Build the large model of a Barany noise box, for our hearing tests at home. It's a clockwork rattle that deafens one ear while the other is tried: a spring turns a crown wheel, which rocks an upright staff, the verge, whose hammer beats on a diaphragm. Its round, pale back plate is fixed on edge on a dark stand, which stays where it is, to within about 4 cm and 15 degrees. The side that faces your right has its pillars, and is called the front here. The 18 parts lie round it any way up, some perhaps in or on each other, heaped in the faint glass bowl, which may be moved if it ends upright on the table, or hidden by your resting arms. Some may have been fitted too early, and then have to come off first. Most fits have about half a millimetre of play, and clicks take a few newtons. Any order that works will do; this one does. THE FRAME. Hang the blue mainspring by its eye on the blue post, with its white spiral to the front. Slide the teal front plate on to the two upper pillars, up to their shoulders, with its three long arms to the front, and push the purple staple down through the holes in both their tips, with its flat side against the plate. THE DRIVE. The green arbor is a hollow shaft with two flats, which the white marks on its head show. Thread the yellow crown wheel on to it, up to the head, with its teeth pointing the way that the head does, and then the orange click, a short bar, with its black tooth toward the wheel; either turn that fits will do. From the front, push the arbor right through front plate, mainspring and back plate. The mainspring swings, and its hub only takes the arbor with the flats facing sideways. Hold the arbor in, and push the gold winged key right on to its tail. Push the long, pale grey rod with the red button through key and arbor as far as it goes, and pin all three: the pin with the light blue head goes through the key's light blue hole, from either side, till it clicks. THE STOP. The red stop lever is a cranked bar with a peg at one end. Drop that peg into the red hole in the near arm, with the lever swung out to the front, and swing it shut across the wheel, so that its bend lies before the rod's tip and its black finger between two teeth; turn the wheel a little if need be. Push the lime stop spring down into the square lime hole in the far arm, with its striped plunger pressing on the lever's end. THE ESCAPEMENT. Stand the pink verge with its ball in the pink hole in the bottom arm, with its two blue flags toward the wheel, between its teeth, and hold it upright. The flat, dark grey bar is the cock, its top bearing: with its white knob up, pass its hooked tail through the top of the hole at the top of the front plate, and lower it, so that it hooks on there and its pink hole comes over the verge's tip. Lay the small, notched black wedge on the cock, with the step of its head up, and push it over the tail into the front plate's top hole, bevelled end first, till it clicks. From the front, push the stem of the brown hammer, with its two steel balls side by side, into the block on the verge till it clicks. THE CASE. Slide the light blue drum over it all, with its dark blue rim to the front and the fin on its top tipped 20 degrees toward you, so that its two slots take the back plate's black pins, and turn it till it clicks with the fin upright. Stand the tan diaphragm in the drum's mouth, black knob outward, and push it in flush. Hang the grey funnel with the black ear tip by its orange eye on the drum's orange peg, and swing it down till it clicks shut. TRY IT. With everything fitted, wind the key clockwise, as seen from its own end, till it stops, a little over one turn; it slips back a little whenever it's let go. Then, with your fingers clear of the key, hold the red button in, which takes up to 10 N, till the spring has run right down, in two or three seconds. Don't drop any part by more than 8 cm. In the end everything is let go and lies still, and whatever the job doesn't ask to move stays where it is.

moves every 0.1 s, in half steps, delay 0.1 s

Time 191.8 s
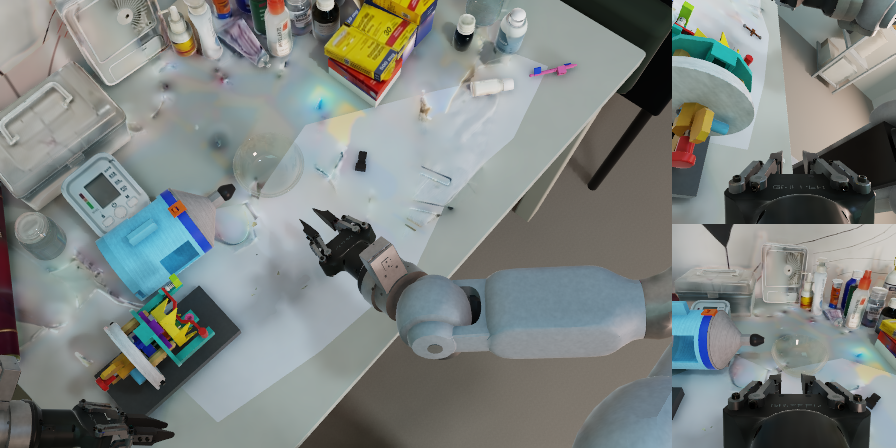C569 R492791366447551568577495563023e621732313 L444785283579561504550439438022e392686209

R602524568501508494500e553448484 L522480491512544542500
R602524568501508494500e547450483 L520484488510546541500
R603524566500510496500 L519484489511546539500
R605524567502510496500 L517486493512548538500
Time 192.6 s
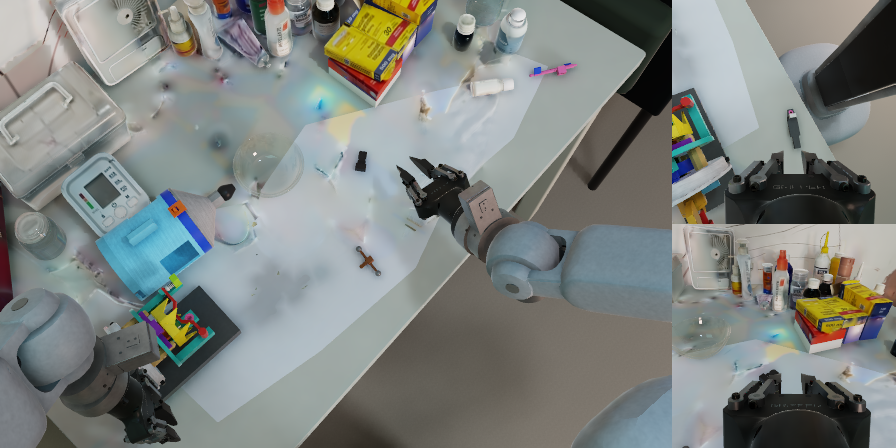C569 R528798390457551574584493554023e635712311 L447780282529594482524474406022e399663225

R605522563502512496500 L513496497510554530500
R609522564502512496500e514480489 L516502495509556527495
R609524560500514496500e512486490 L516506495510556525495
R612520562500516496500 L521512490510558521500
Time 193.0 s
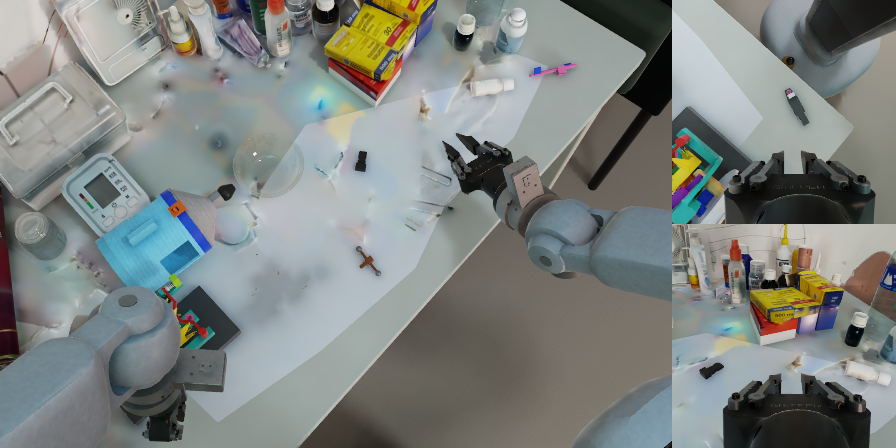C569 R550803404465551578588491546023e637706310 L449779283498599485487485402018e408654236

R607520559502514496500 L523516489509560518500e542468541
R609518560502516496500 L529526483509560513500e538478540
R612520557500516496500 L531534482510560512500
R610516556502516496500 L539546473507560508500
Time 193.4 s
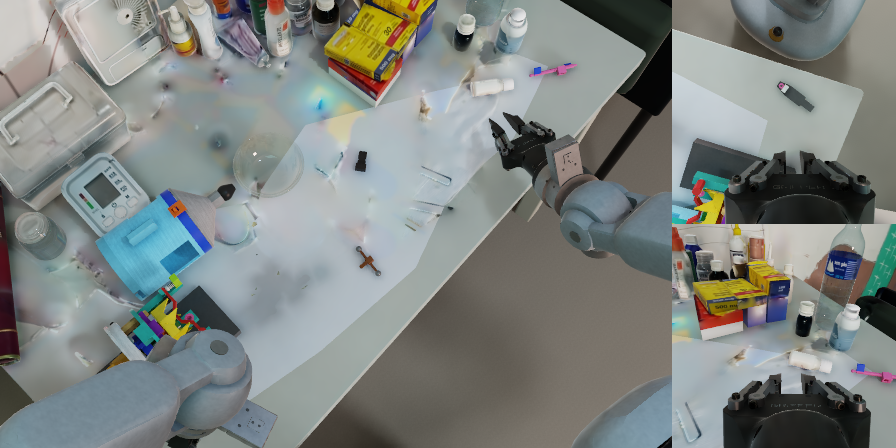C569 R570806415473551582592490537023e638705309 L453784283483599498449490415017e415650245

R612516557502518496500 L545552469506562505500
R612518553501520498500e501524489 L550568458506560501500e509548540
R612518553501520498500e500528487 L556578452507558499500e500570540
R592524549499518497500 L549584453502540496500
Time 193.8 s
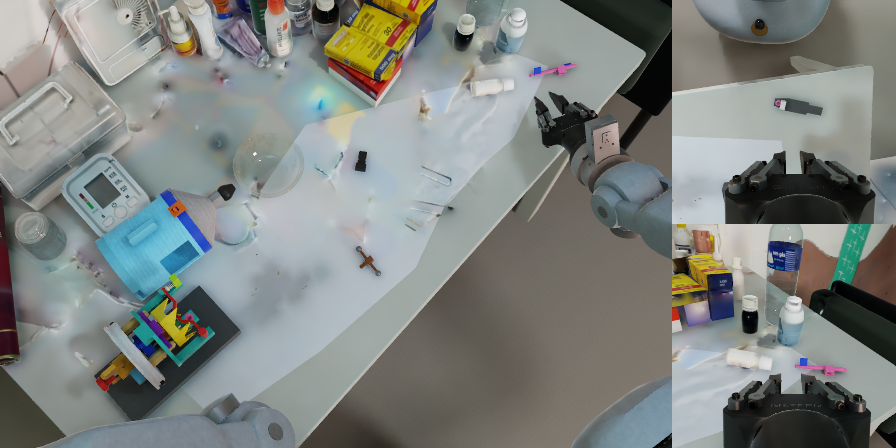C569 R591808427484550585596489525023e638708309 L462797278483597514418493444017e419656253

R568528551499514497500 L536580465500528496500
R533516532500506500500 L514548487501514498500e492554512
R516506513 L501516494e485530495
R504502500
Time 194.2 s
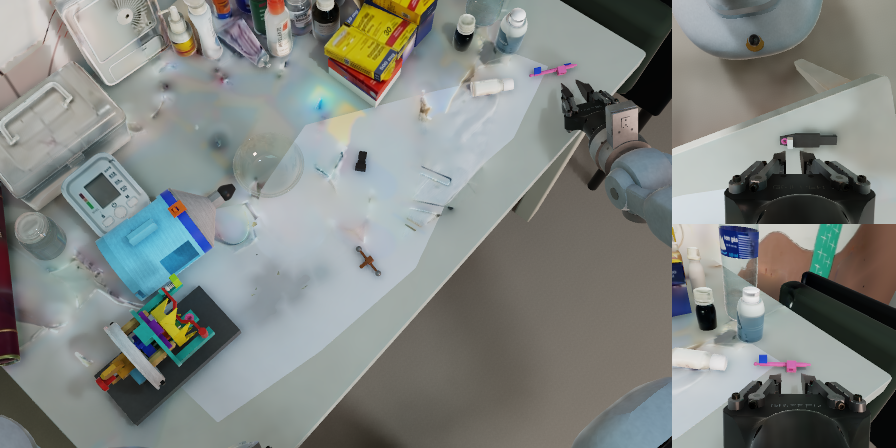C569 R599812433489551586597488520023e636713308 L466807274486598516411495455017e419666258

hold
hold
hold
R501512512500502500508 L498516504
R498520521500502500508 L497530505
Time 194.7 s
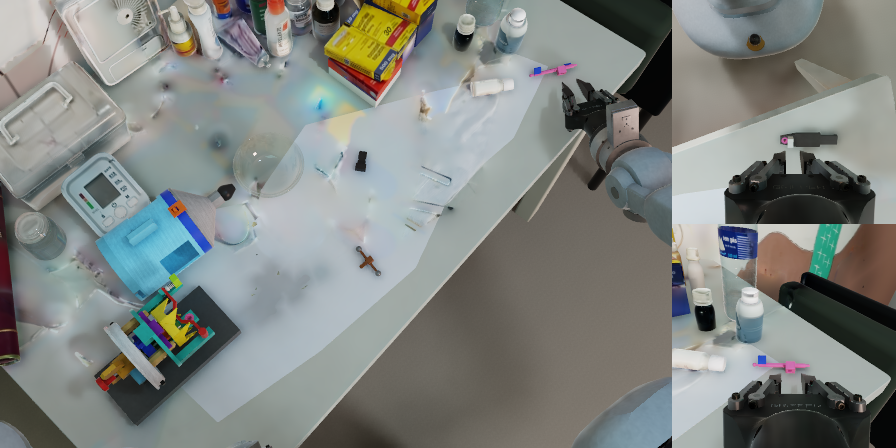C569 R599812434489550586597488519024e636714308 L466807274486598516411495454017e418668257

R496520525500500500506 L497534505e475554487
R500514518 L498522504e465552476
R502510514 L498518499
R500510513 L500516504
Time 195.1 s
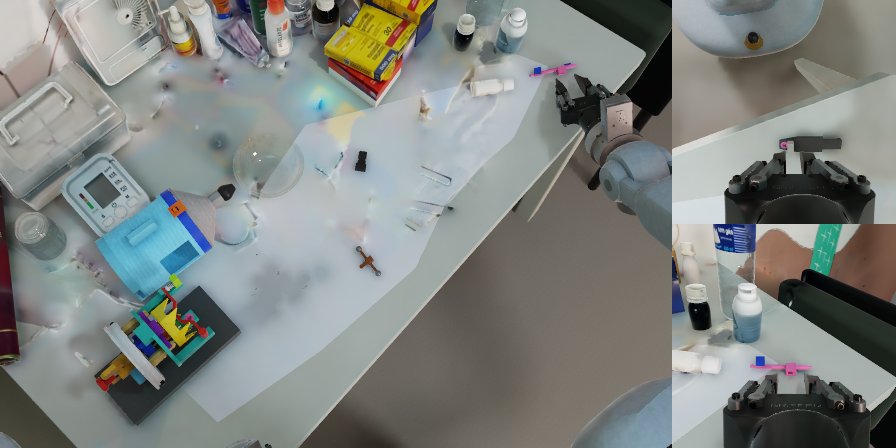C569 R599815438489550586597487519031e633720309 L466813275486598516411495454017e414677255

R500510513 L498516504e481532484
R500510513 L499516502e478536477
R499508506 L501510498
R499508506 L501510503
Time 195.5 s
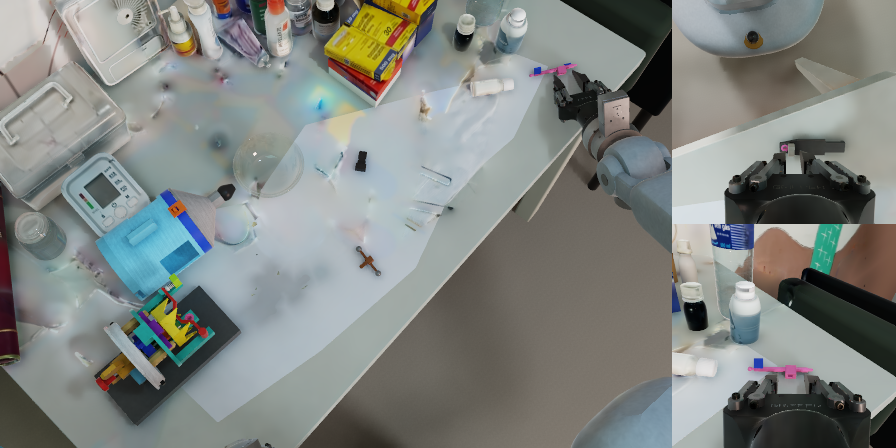C569 R598817440490550586597488519031e630723310 L466816276486598516411495454017e412682253

R500508509 L498512504
R500508509 L499510502e485526481
R501504503500502500469 L500506500501500498482e485520481
R500504500500500500469 L501502498501498498482
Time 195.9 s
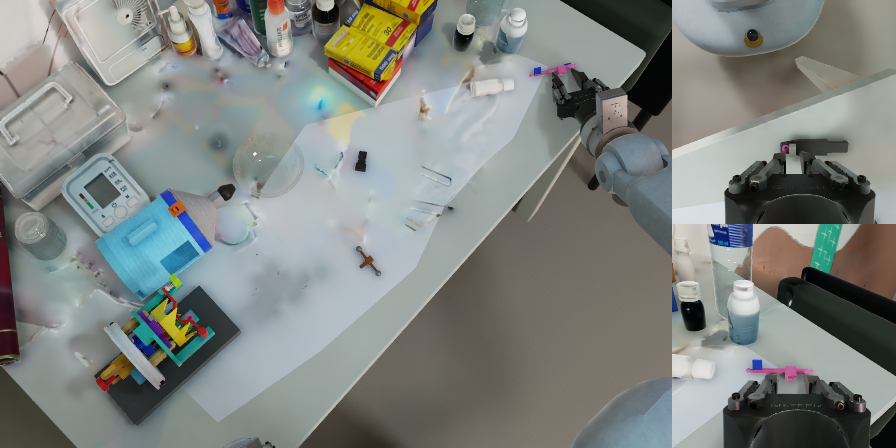C569 R599818442490550586597487519021e629724310 L465817276486598516411495454009e411685251

R498502499498500499479 L500500500500500500490
R499502497498500499488 L501500498500500500493
R499502497500500500488 L501500498500502500493
R501502498500500500488 L501500498500502500493
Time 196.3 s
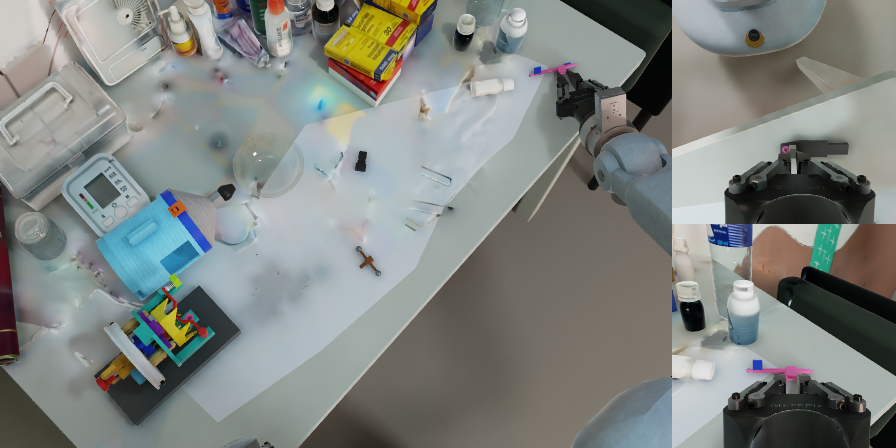C569 R598818442490551586597487519013e629724310 L465817276486598516411495454007e410685251

hold
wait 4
R500494500 L500492500
R500486500 L500486500
R500472500 L500474500
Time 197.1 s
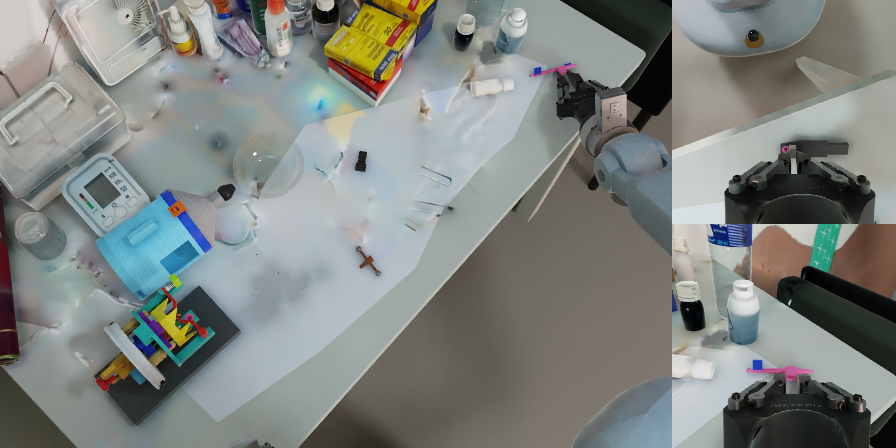C569 R598817441490551585597487519013e630723310 L465816276487598517411495455007e409684250

R499460502 L498466499e482490477
R487446498515486497490 L495438511501494498493e474476462
R478438491528474489490 L494416517502488496493
R455450466534466486490 L484406544504488497493
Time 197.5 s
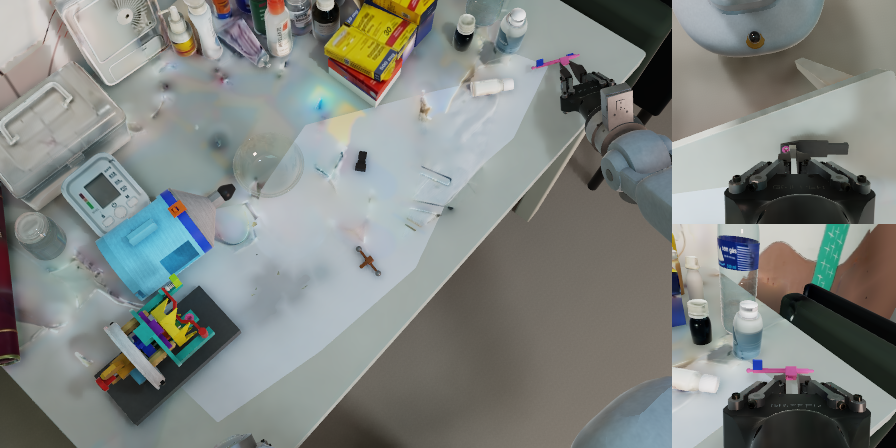C569 R597807441484543589595482526013e633718309 L464805278487598516413496451007e406679245

R430454448537462485490 L478410556503488499493
R414468436531466487490 L466416575503488499493
R412470435528470489490 L463422582504488497493e487468464
R406470434526472493490e507510481 L455428587505486498493e488478471
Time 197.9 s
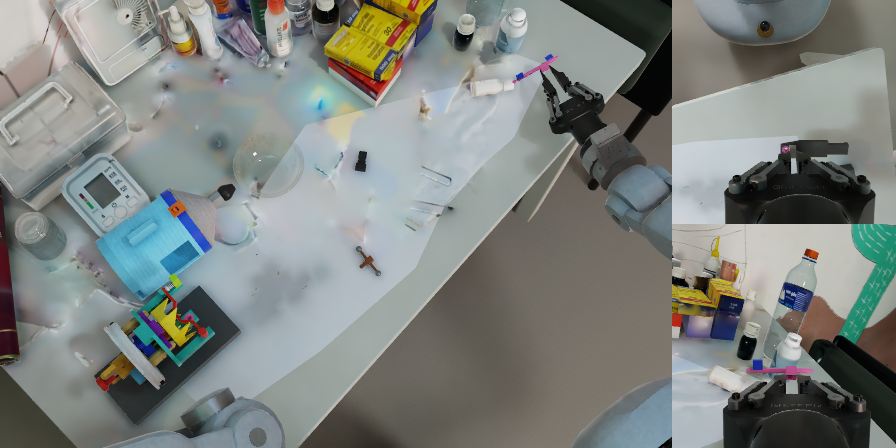C569 R581799429465523591584464541013e636715307 L460788290487598516416498446007e404669239

R408474433524476492490e506516479 L458430586504486500493
R408474435522478496490 L456432590503488499493
R403474435522478496490 L455432592503488499493
R406476434521480495490 L453432593504486500493
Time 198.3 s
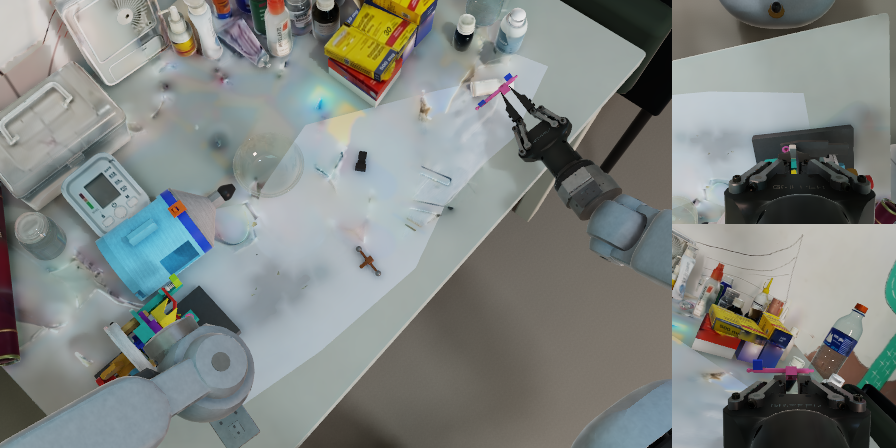C569 R563795416451510587573450547013e637718304 L452775306488598516420499439007e404664236

R405480431518480496490 L455432592505486498493
R405480431519480494490e498528481 L456430590504486497493
R406480434519480494490e496534478 L455430587504484497493
R409480436518482496490 L472454555503488499493
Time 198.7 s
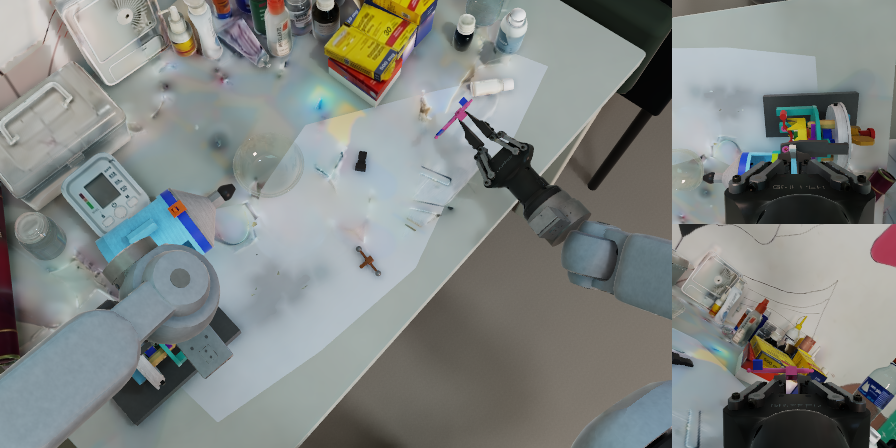C569 R544792402439502579562440550013e636722302 L445762322488598516426502433007e406660238

R408478438520482497490 L485482521
R406480434520482497490
R406480434518482496490
R407480437518482496490 Le508482502
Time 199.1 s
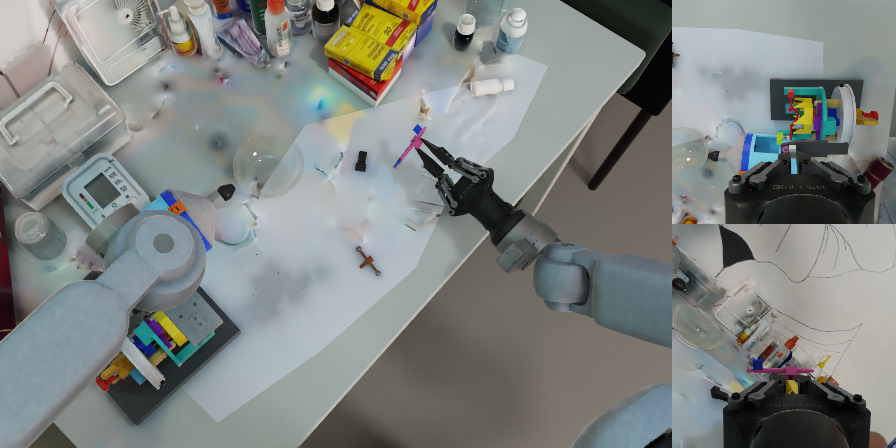C569 R526789388429495570553430548013e634728299 L443759325487598517427502431007e407658239

R405478436518482496490e483538485 Le508478502
R406480434518482496490e481540484 L496498503
R409480436517482497490
R408482438518482496490
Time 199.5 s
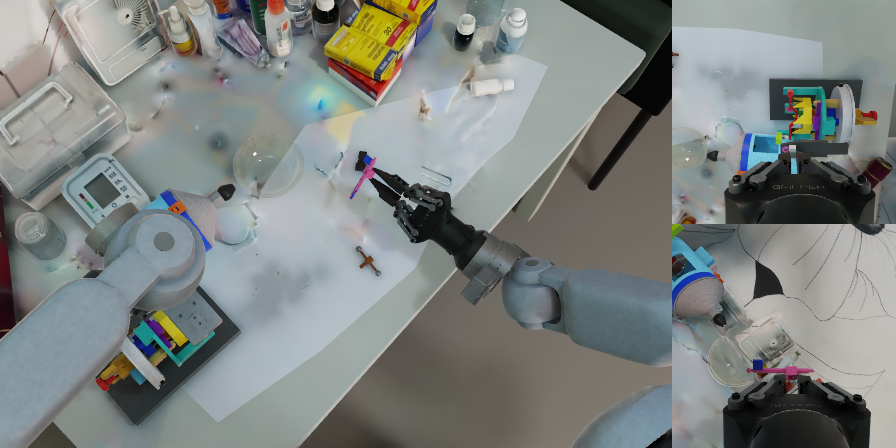C569 R508787375420490559543421545013e630735298 L443759325487598516428502431007e408657240

R406482434521482495490
R406482434520480497490
R406484434520478497490 Le506484501
R408486435522478493490 Le508484502
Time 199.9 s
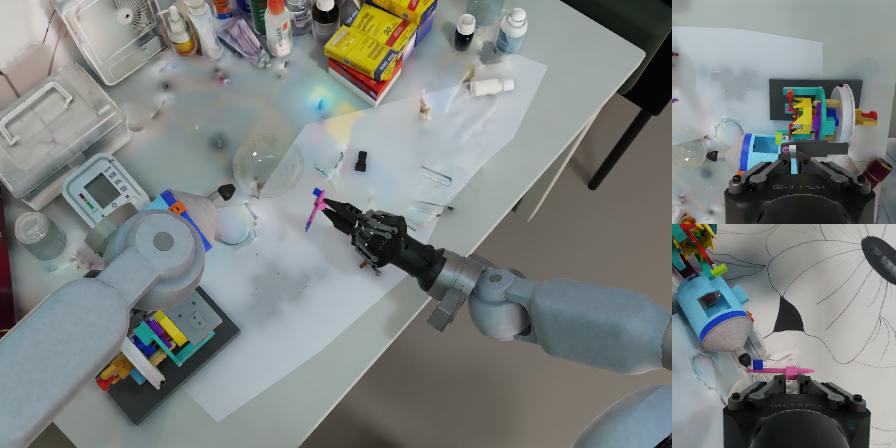C569 R489785361412487545533414538013e624741298 L443759325488598516428502431007e408656240

R409488436522480493490e465534498
R408486435523478494490e462536501
R408484435523476494490
R410486438529474492490
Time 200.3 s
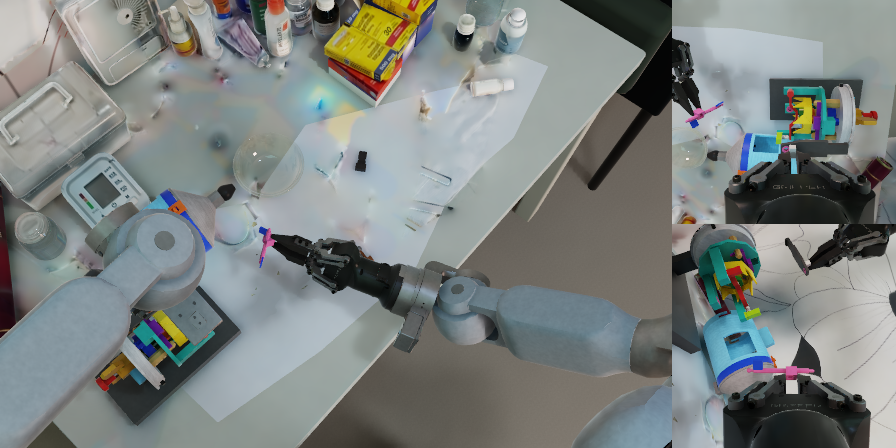C569 R471784347405487528521406528013e617747300 L443759325487598517428502431007e409655240

R410490434532470490490
R419496439535466489490
R427496445538462488490
R448502465522478491490
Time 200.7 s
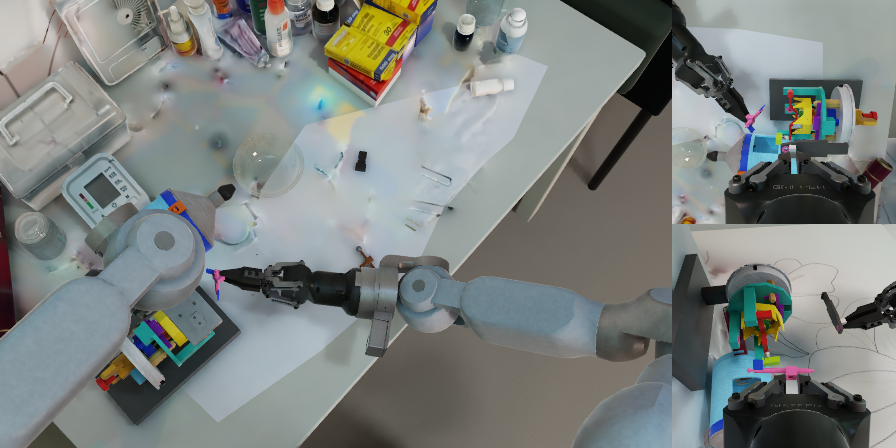C569 R455784333400492501508401506013e608750305 L443759325487598516428502431007e409655240

R464498477507494499490
R473506473e483522485
R475506474e482522482 Le504490500
R486502488 Le504490500
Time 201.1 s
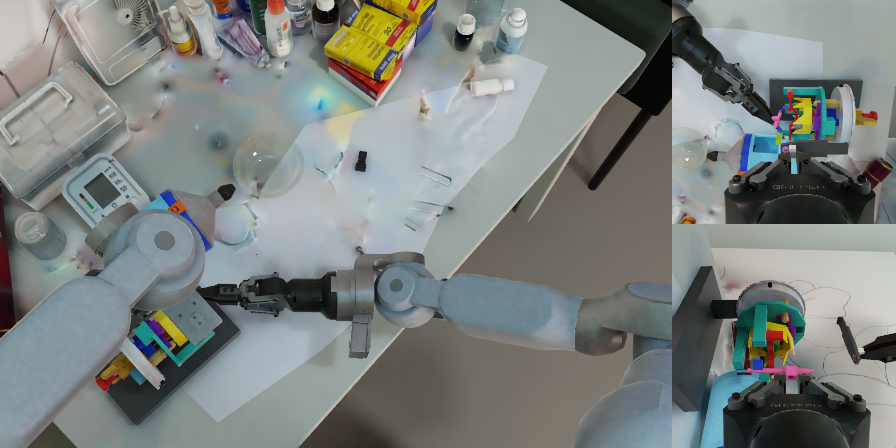C569 R449785328400493497507400504013e604752306 L443759325488598516428502431007e409654240

R494498499
R500498504
R500496504
R498496504
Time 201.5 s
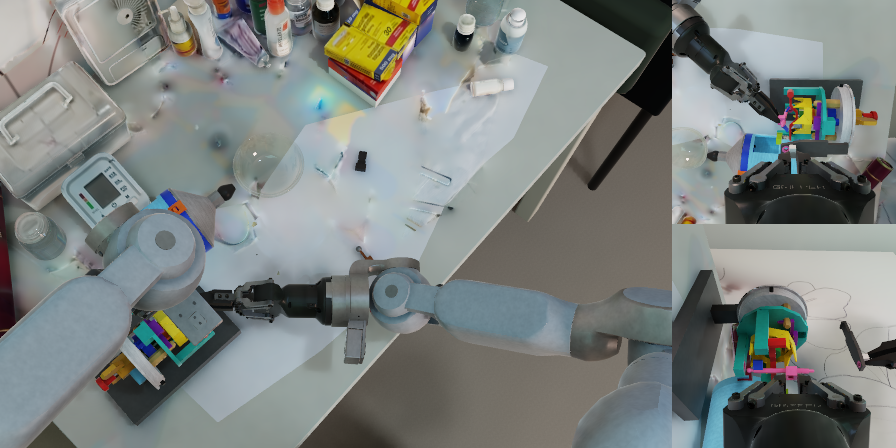C569 R448785328400493498507400504013e603753305 L443759325487598516428502431007e410654240

R498496504
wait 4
R497500496499500497490
R495502493
R496500491498502499490
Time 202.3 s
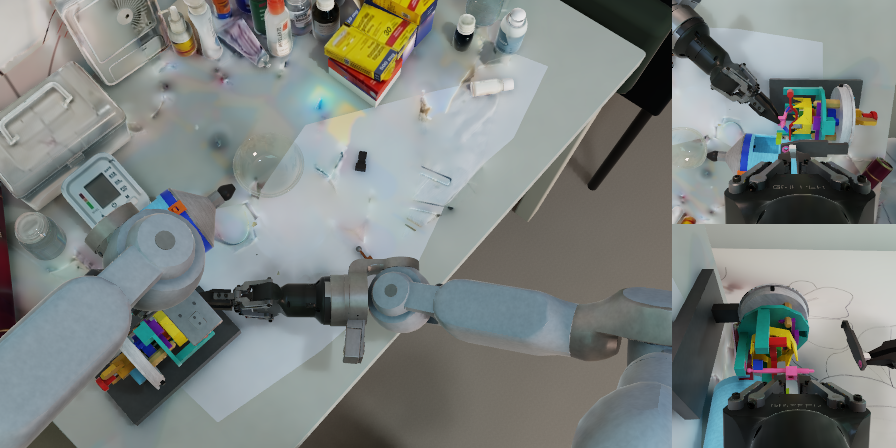C569 R448785328400494498506400504013e602753305 L443759325487598516428502431007e410654240

R495504493
R497506492
R498508495
R499514497
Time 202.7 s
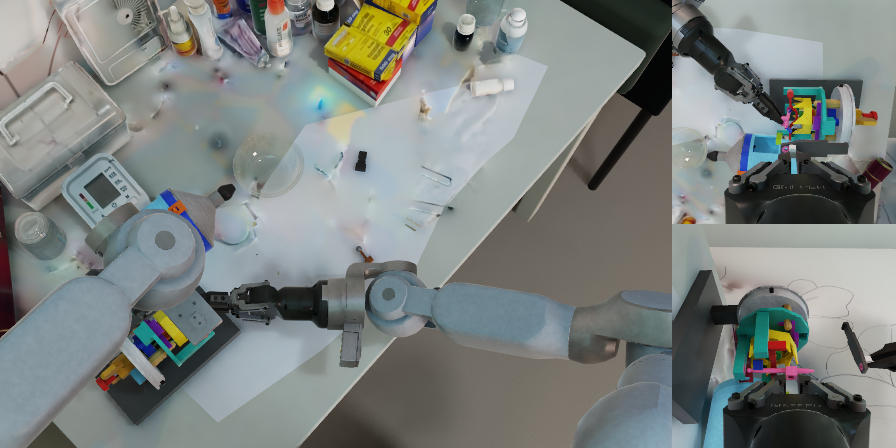C569 R447786327400494499506400504013e602754305 L443759325487598516428502431007e410653240

R500514496
R498510495505500496490
R497510492507500490490
R500510496504500493490
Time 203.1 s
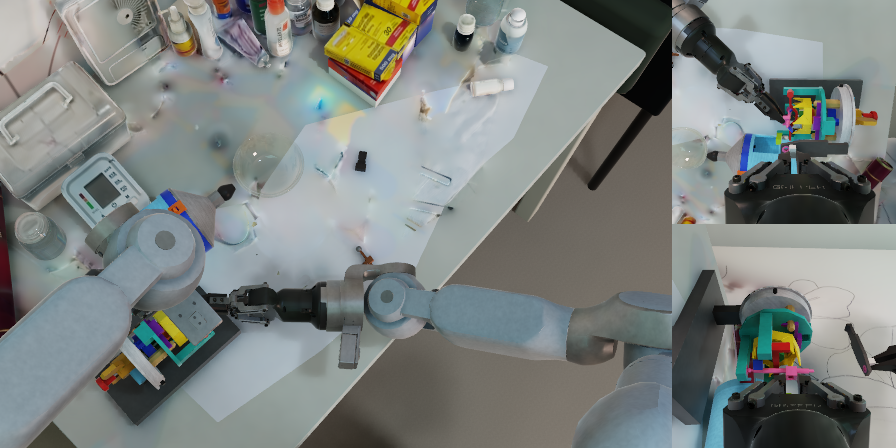C569 R446786327400496499504400502013e602754305 L443759325487598516428502431007e410653240

R502510496
R502510496
R502510496
R504510497
R502510496
R502510496
R502508496
R502508496
R502508496
R502508496
R502508496
R502508496
R504510500497500501490
R506510501495500506490
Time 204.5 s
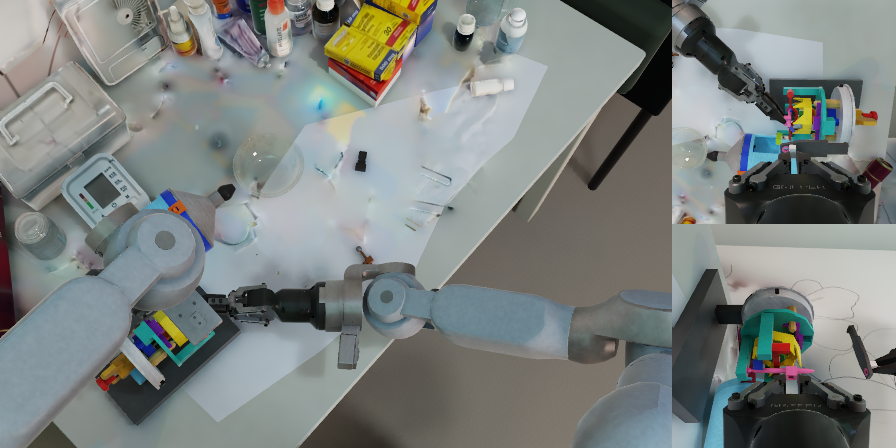C569 R446787326400496499504400502013e602754305 L443759325487598516428502431007e410653240

R506510501495500504490
R502508501
hold
hold
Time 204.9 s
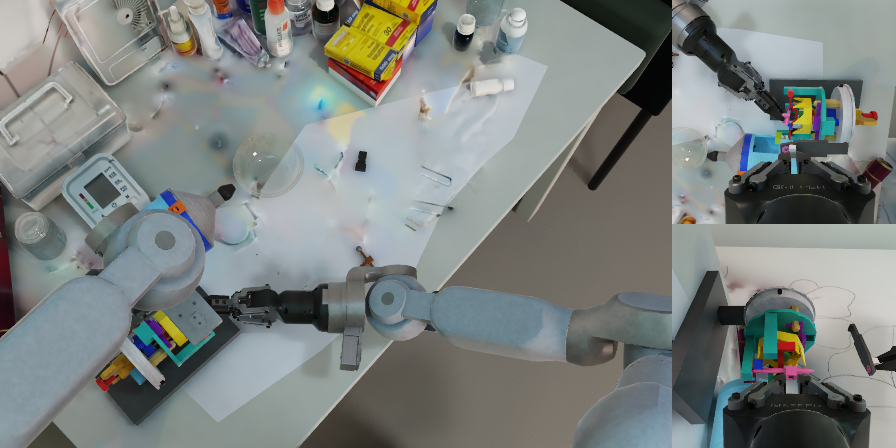C569 R447788327400494499506400503013e602754304 L443759325487598516428502431007e411654242

L519516516
R498500499501500498490 L536534534
R498500499504500497490 L542540537
L519522523
R499500497 L509522513e500528513
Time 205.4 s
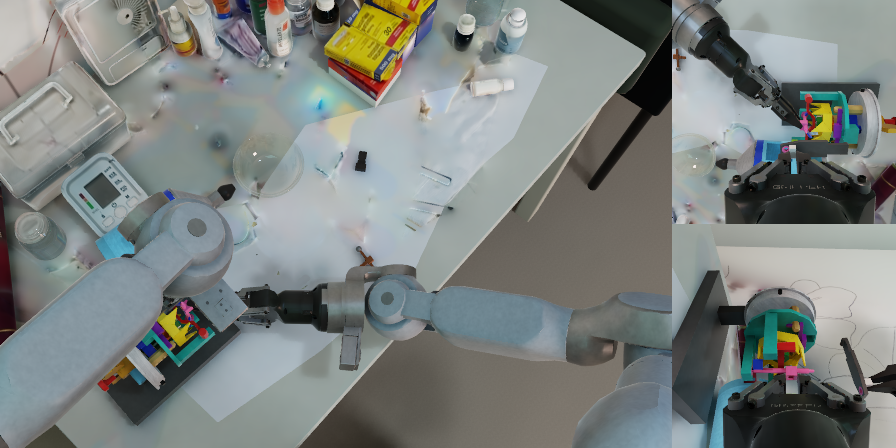C569 R447788326400495499505400502013e602754304 L450765331487598516427502431007e414658248

R499500497502502496490 L506530510e496536512
L507536504
L506526505498502499493
L502514505
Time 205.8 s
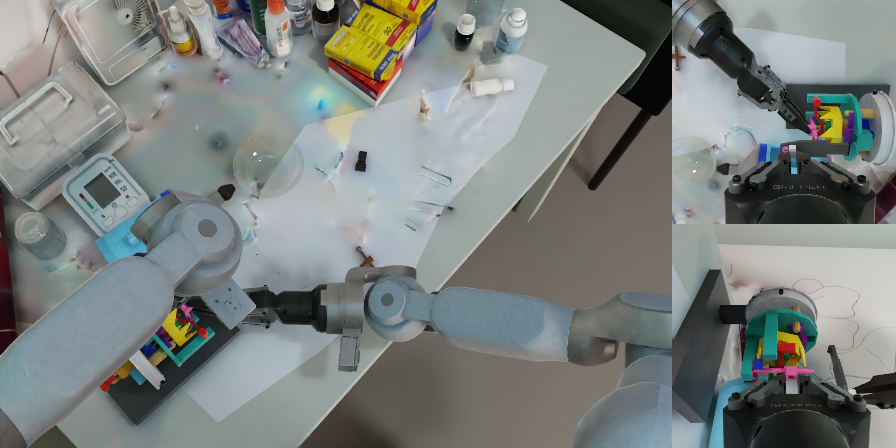C569 R447788326400496499504400502013e602754304 L451770332488598516427502431007e414662250

L496512498
L491512495e488520494
L491514491e486524493
L493514487
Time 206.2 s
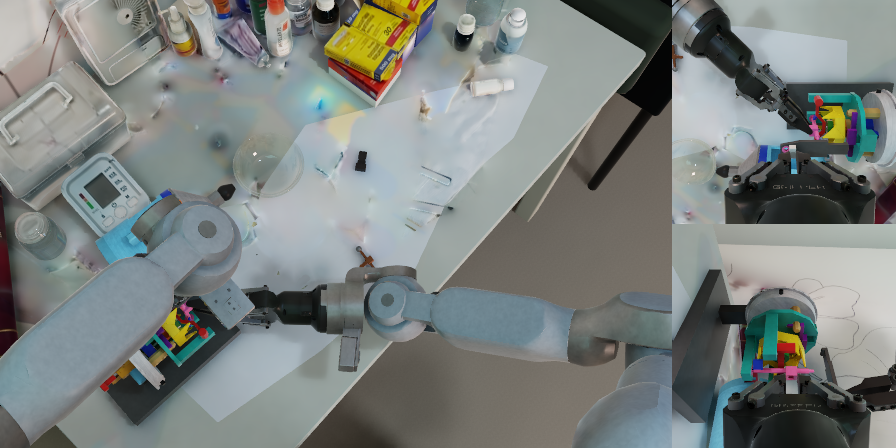C569 R447788326400496499504400502013e602754304 L450773332488598516427502432007e413664251

L496512491
L495512493
L496508494
L497504496
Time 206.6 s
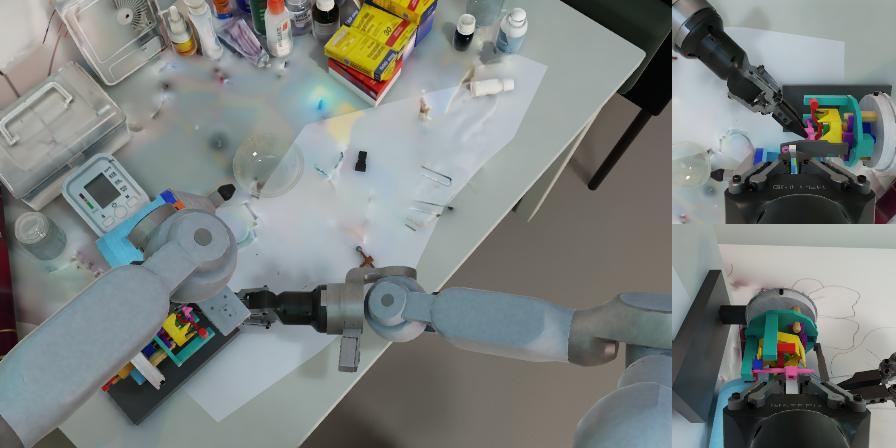C569 R447788326400496500504400502013e602754304 L449775331488598516427502432007e412666250

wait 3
L496506495
L493508492502500501493
L494510490
L496508491
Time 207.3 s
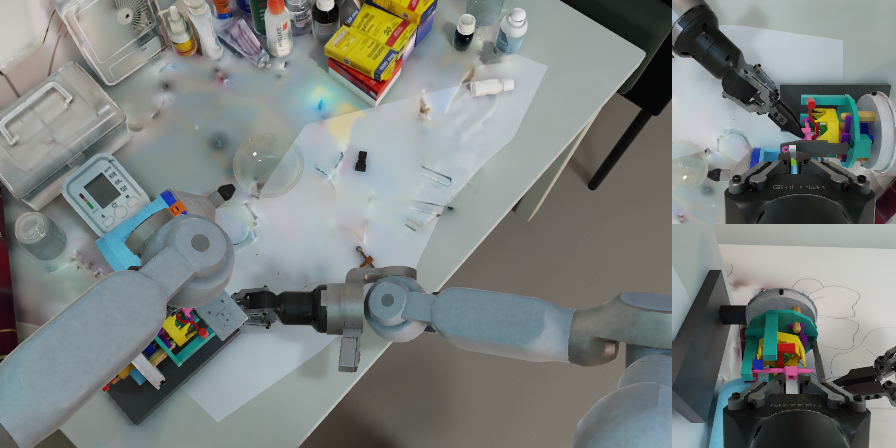C569 R447788326400496500504400502013e602754304 L448776330487598517427502432007e411666249

L495504493
L493502492
L495500493
L493500492
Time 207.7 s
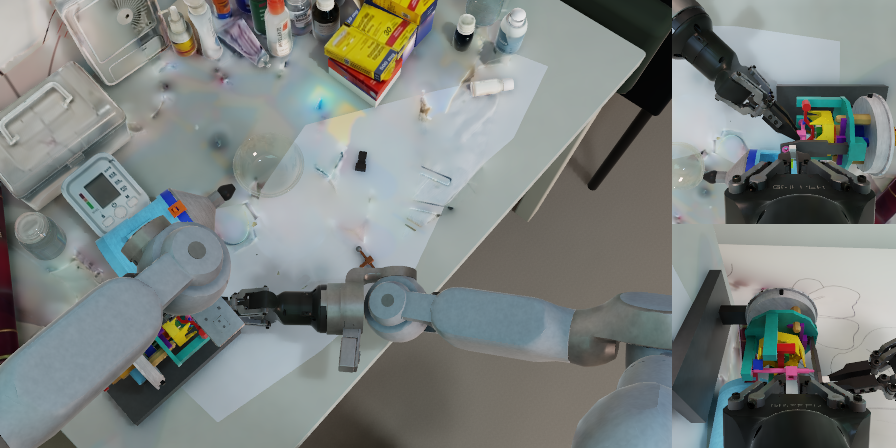C569 R447788326400496500504400502013e602754304 L447777328488598517427502432007e410667247

L496498495e492508494
Le495510497
hold
hold
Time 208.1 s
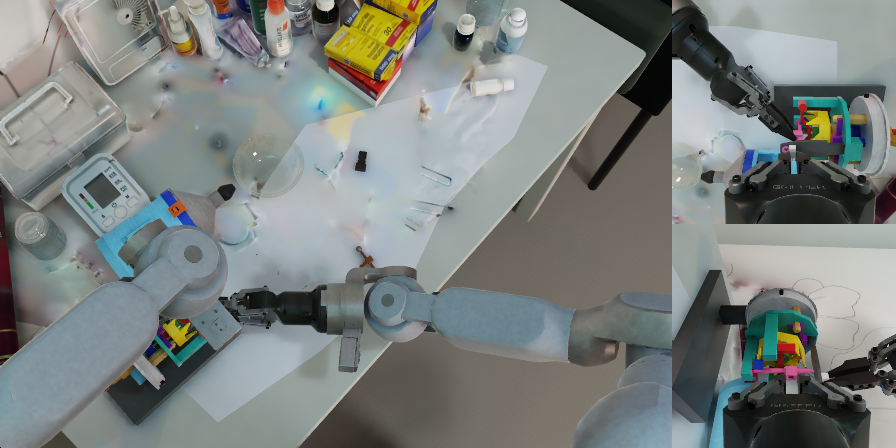C569 R447788326400496500504400502013e602754304 L446777328488598517427502432007e409668246

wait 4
L496500495
L489500490
L488500489
L488500489
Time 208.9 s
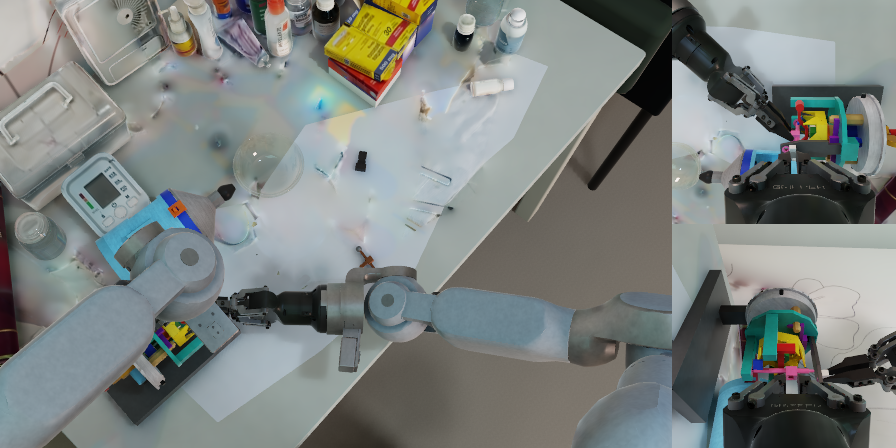C569 R447788326400496500504400502013e602754304 L445777327488598517427503432007e408668245

L489502490
L489502490
L489500490
L490500493
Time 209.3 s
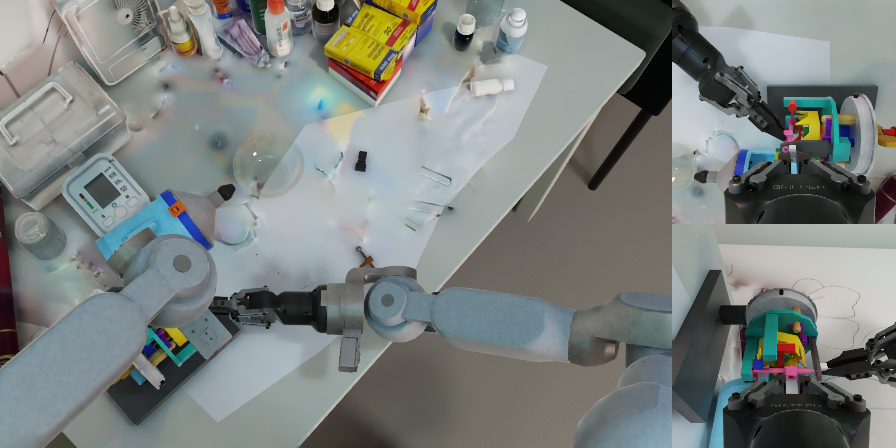C569 R447788326400496499504400502013e602754304 L443777325488598517427503432007e407668243

L496500495
hold
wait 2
L498504499499498502493
L498506499498498504493
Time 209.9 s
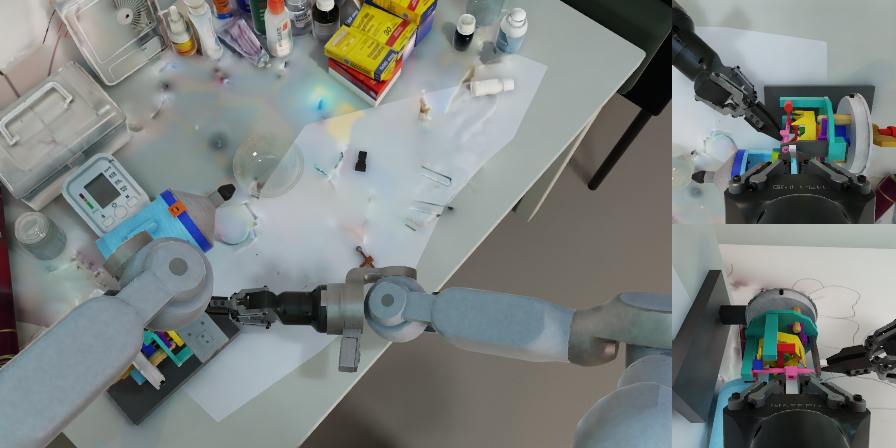C569 R447788326400496500504400502013e602754304 L443777325487598517427502432007e407667243

L500508500
L500508500496500503493
L500510500495500504493
L500510500
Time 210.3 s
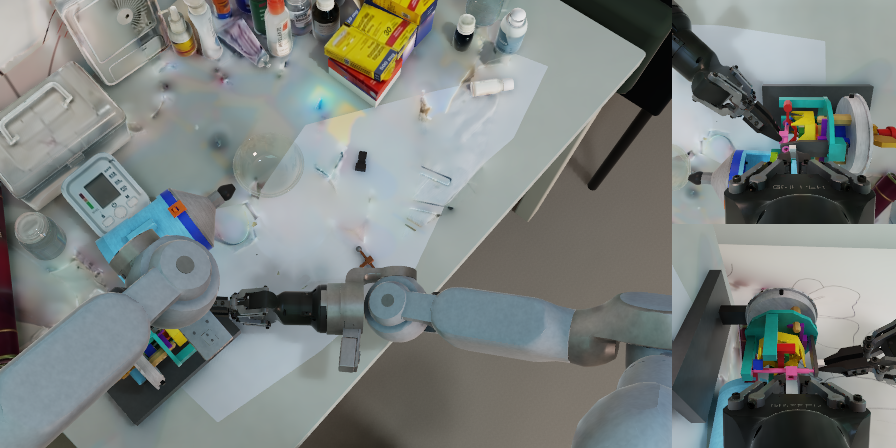C569 R447788326400496499504400502013e602754304 L443778325485598515427499432007e408667245

L500508500
L498506499
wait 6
R500500500503500499514 L500502500497500501514
R500500500503500499510 L500500500497500501513
